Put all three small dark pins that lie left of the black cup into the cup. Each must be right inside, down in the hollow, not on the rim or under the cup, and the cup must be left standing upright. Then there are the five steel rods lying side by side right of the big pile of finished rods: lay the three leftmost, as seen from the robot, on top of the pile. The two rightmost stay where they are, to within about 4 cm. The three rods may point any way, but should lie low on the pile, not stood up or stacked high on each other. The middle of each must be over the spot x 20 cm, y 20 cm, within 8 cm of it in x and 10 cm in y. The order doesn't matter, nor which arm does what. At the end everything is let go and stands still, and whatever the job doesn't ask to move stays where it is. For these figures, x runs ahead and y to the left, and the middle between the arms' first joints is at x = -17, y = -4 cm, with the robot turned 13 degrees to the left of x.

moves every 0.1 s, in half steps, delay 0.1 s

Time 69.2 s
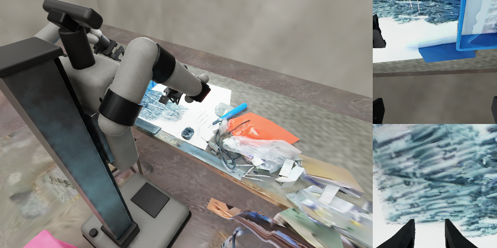C543 R485679483508599512418500557025e507598399 L420604473532582548419498558089e337598424

R534502486497502501500
R531502487
R532500490
R528496494
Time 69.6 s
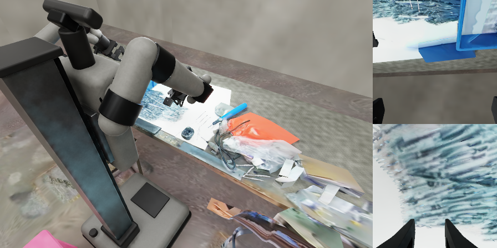C543 R490681480508599510419500558025e509597398 L420604473532582548419498558089e337598424

R530496493499502502500
R531496491
R536498491
R536498491
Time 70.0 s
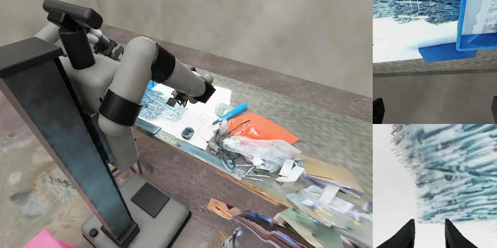C543 R495681479507599510419500558025e511596396 L420604473532582548419498558089e337598424

R534498490497502501500
R536496491
R536496491
R529496492
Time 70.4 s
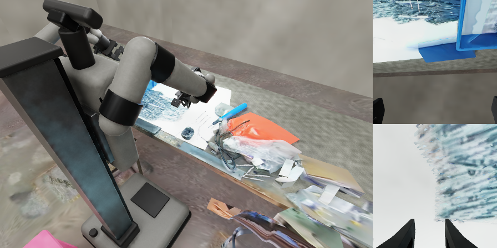C543 R500681477506599509419500559025e512595396 L420604473532582548419498558089e337598424

R529498492
R531498491
R537498490500502500500
R539498491
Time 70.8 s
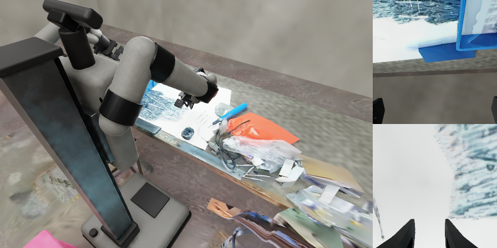C543 R505681476506599509420500559025e513595395 L420604473532582548419498558089e337598424

R539498491
R536498491497502501500
R533498492
R528496494
